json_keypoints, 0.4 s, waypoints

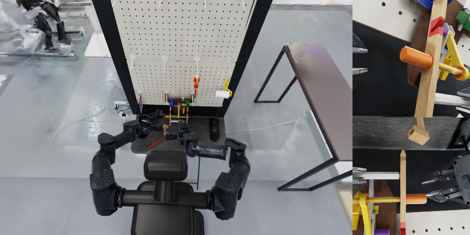R 574 -58 226, 89 21 -42, 43 -1 90, 11. L 665 84 213, 81 -58 -13, -33 -25 -91, 23. Camera -149 -43 1369, 55 1 -83, 3 -100 1
{"right": {"points": [467.4, -82.7, 275.6, 567.1, -57.8, 211.7, 580.3, -58.2, 239.6]}, "left": {"points": [568.1, 153.2, 229.3, 657.9, 78.7, 193.8, 672.1, 89.6, 233.1]}}

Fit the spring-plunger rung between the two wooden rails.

{"right": {"points": [467.6, -82.2, 275.5, 564.4, -56.4, 205.9, 583.1, -56.9, 245.4]}, "left": {"points": [548.4, 160.2, 222.2, 634.8, 87.0, 177.5, 653.6, 99.5, 213.1]}}
